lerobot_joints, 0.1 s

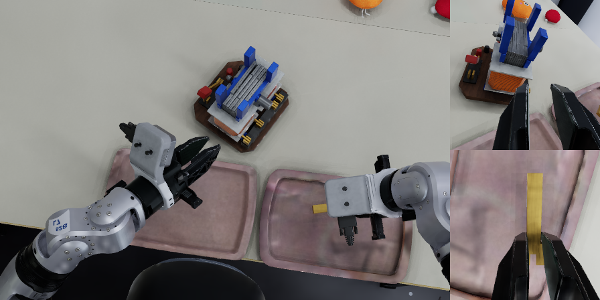R joints -65 -83 62 -5 22 6 67, 248 -175 50, -5 37 -93, 97 25 5, 12. L joints -23 36 -10 -42 -82 45 34, 286 34 121, 74 -59 -32, -45 -79 41, 19. Camera 84 -18 916, 24 3 -97, 14 -99 0
{"right_j1.pos": -64.8, "right_j2.pos": -83.1, "right_j3.pos": 61.7, "right_j4.pos": -5.4, "right_j5.pos": 21.9, "right_j6.pos": 6.0, "right_j7.pos": 67.4, "right_grip.pos": 14, "left_j1.pos": -22.7, "left_j2.pos": 35.8, "left_j3.pos": -10.2, "left_j4.pos": -41.7, "left_j5.pos": -81.8, "left_j6.pos": 44.9, "left_j7.pos": 34.1, "left_grip.pos": 23}

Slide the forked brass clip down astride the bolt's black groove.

{"right_j1.pos": -65.5, "right_j2.pos": -82.7, "right_j3.pos": 59.1, "right_j4.pos": -11.9, "right_j5.pos": 27.6, "right_j6.pos": 13.4, "right_j7.pos": 61.0, "right_grip.pos": 0, "left_j1.pos": -16.1, "left_j2.pos": 37.8, "left_j3.pos": -4.5, "left_j4.pos": -43.3, "left_j5.pos": -82.1, "left_j6.pos": 41.6, "left_j7.pos": 26.3, "left_grip.pos": 24}
